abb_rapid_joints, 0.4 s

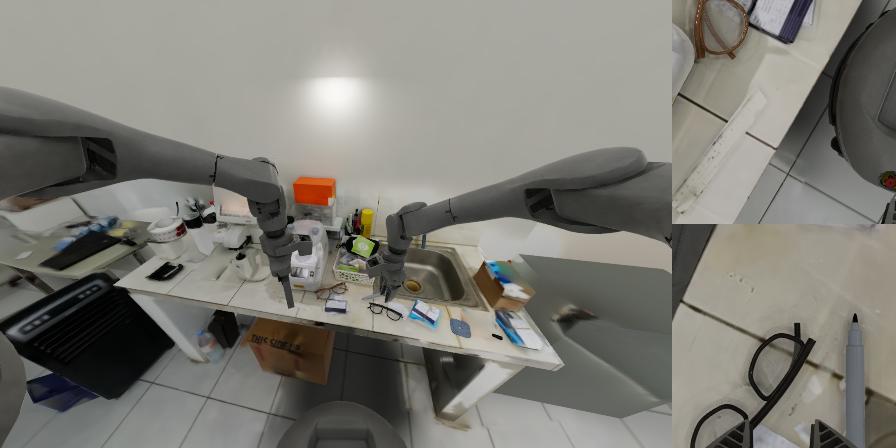R joints 48 -34 -128 -93 31 -32 48, 515 -165 76, 0 0 -100, 96 28 0, 31. L joints -61 42 124 -109 -74 65 -23, 466 189 175, 0 0 -100, -94 -34 0, 119. Base. Camera 52 24 712, 84 1 -55, 1 -100 0
T_ROB_R: MoveAbsJ [47.8,-33.7,-128.4,-93.2,30.6,-31.6,48.3], vmax, fine, tool0;
T_ROB_R: g_MoveTo 30.7;
T_ROB_L: MoveAbsJ [-61.3,42.5,124.1,-108.7,-74.1,64.8,-23.0], vmax, fine, tool0;
T_ROB_L: g_MoveTo 119.2;
Set_base [0.0,0.0,0.0];

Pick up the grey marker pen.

T_ROB_R: g_MoveTo 30.6;
T_ROB_L: g_MoveTo 119.0;
Set_base [19.8,-6.5,0.3];
